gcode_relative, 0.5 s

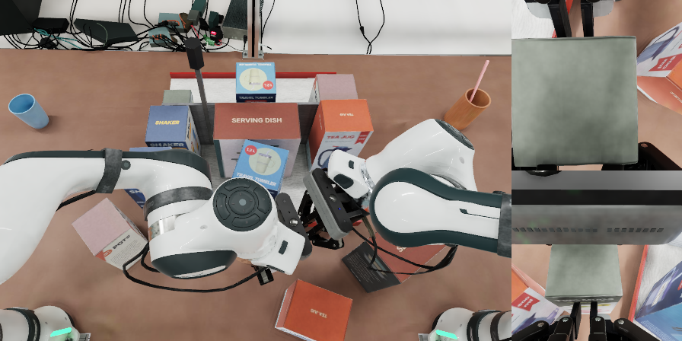R 203 -93 253, -22 55 -80, 93 38 1, 15. L 163 -3 216, 2 -7 -100, -93 -36 1, 45. Camera 23 10 926, 44 -1 -90, 0 -100 2

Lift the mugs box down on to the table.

T1 G91 G1 X-64.4 Y106.2 Z-30.2 A3.3 B0.7 C1.4 S14.2
T2 G91 G1 X-63.6 Y96.4 Z-34.6 A-0.3 B1.2 C1.5 S44.7
